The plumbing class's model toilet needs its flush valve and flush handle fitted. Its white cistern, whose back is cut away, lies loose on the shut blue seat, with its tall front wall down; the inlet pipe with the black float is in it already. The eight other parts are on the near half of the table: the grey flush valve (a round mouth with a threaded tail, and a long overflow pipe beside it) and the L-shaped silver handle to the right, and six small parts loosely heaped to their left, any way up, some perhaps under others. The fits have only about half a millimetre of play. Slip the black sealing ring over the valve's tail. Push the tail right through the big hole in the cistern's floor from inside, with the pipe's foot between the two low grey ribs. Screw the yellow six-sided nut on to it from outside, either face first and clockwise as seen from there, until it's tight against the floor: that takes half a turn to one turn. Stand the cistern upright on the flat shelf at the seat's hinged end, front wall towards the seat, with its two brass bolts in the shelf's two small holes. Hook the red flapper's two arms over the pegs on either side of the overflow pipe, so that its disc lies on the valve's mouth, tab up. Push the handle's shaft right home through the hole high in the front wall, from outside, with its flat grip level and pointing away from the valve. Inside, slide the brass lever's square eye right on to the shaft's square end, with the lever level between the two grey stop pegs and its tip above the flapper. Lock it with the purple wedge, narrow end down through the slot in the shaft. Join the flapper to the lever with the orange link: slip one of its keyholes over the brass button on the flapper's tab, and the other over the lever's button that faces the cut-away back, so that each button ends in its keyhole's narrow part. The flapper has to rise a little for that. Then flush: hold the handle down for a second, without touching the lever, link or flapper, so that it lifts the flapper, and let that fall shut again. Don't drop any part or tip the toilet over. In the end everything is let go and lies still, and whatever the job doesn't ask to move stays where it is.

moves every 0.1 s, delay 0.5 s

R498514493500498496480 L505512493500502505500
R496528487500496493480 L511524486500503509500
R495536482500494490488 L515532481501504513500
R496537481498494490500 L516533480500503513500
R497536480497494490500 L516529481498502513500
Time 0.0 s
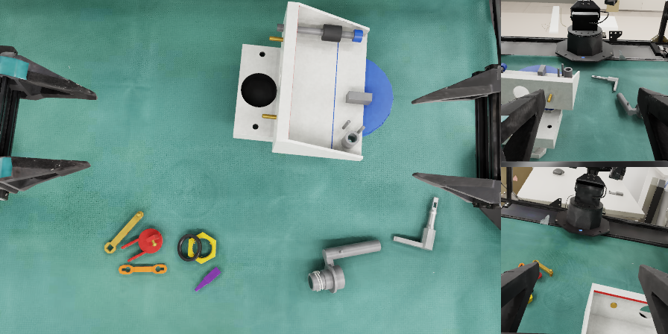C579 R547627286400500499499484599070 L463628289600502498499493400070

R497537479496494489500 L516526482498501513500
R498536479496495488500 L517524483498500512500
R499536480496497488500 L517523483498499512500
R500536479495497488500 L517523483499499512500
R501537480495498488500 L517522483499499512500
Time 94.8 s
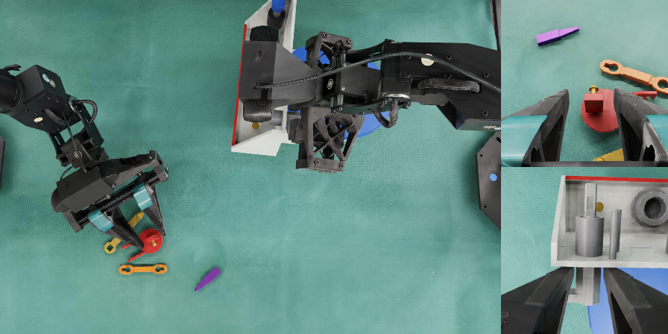C579 R517656300468594508510495599018 L471693264551546428415517450034

hold
hold
hold
L500500500500501500467
L500500500500501500467
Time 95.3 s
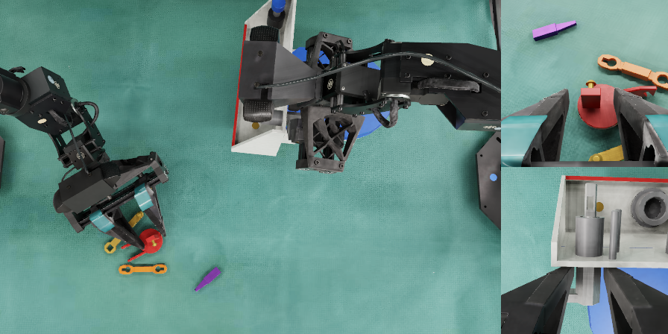C579 R517656300468594508510495599018 L471695264551546428415516450034

L500500500500500500481
L501500501500500500488
L501500501500500500488
L501500501500500500488
L501487501
L501473500
L496467505502501499490
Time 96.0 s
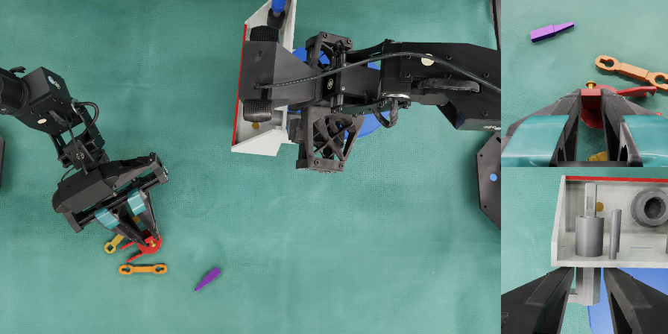C579 R517656300468594508510495599018 L470695263550546427414516451014

L491470509504503499490
L482484519506507501490
L476497526507510503490
L477503527507509503490
L480504529507510504490
L482505529506510504490
L484505527505508505490
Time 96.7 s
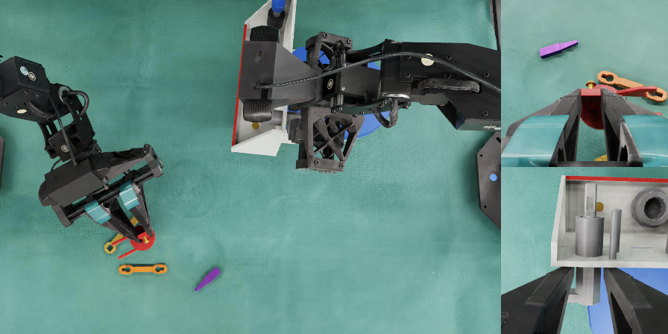C579 R517656300468594508510495599018 L468685265548548426413517454014

L489504522504506504490
L493508515503504503490
L496511510502503503490
L498511508501502502490
L500508506
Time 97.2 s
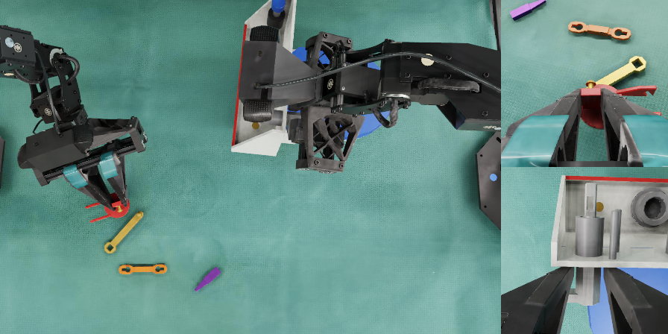C579 R517656300468594508510495599018 L459687277533558426406515469014

L502507504
L502508503
L502508502
L502508502
L502509502
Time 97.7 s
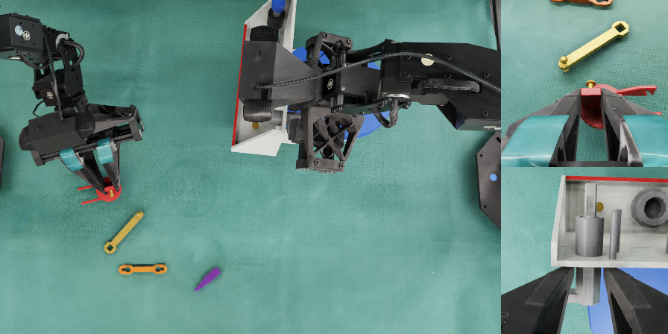C579 R517656300468594508510495599018 L455690282526562426404511475014

L502507502
L502504501
L502501501
hold
hold
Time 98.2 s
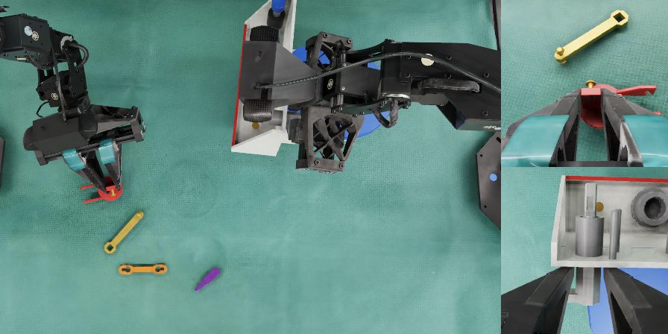C579 R517656300468594508510495599018 L455694283525562426404511476014

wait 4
L500500500500500500520
L500500500500500500520
L500500500500500500515
hold
hold
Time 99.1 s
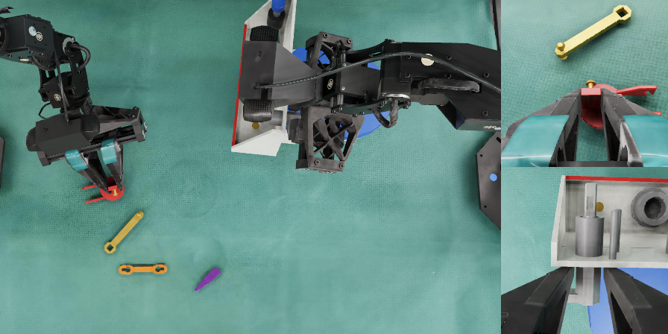C579 R517656300468594508510495599018 L455695283526562426404511475014

hold
hold
L501487499
L501473498501499499500
L510472489504496495519
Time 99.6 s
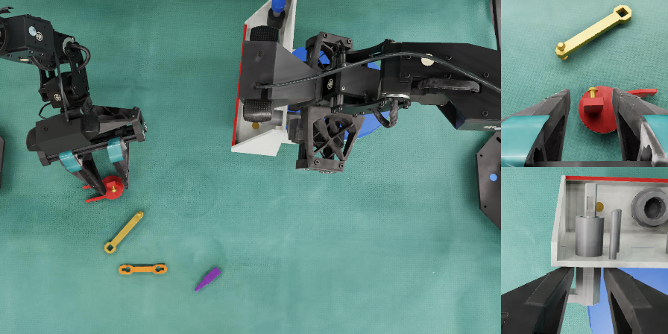C579 R517656300468594508510495599018 L456695283526562426404511475032

L517479479507494491519
L520490473509491489511
L522496474511489489500
L522499482513488489500
L522500488515488490500
L520501494516488492500
L518501498517488493500
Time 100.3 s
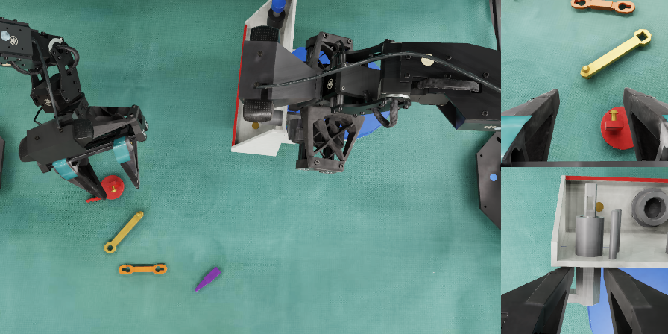C579 R517656300468594508510495599018 L460687280536564432407520470049

L515500502517488494500
L512501505518488496500
L509500507518488498500
L507500508519489500500
L506497509520490501500
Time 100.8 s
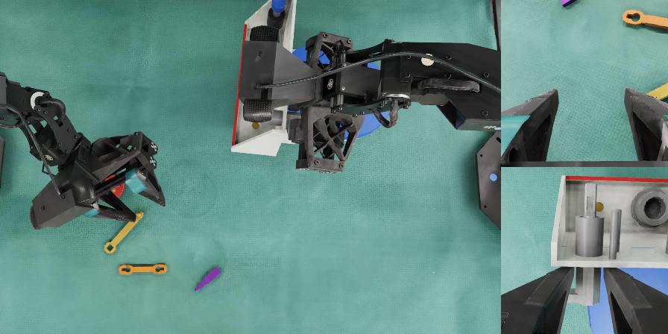C579 R517656300468594508510495599018 L472686274558569457419545462050

L505495510520489502500
L500495509518489505500
L496496508517489506500
L492496507518491508500
L490494506519492509500
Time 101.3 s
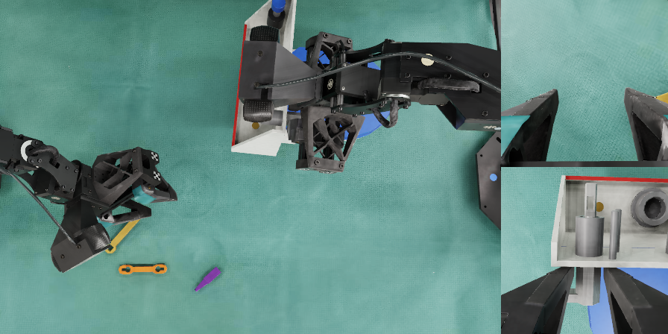C579 R517656300468594508510495599018 L475687277565575486426557464050

L488493505518493511500
L486492504517493511500
L485491504516493512500
L484490503516494513500
L483489502516495514500
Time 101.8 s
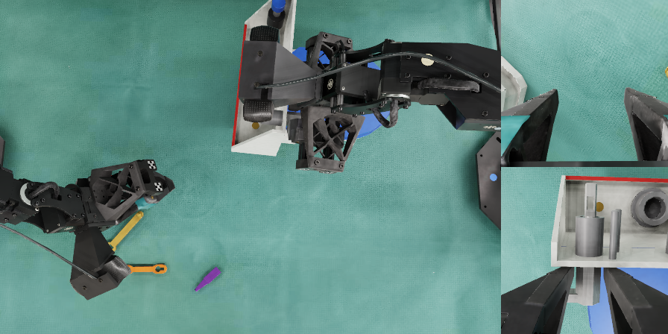C579 R517656300468594508510495599018 L473686281558580518425560471050

L482488502515495515500
L483487501514495515500
L483486501514494516500
L484485501514494516500
L485484501513494516500
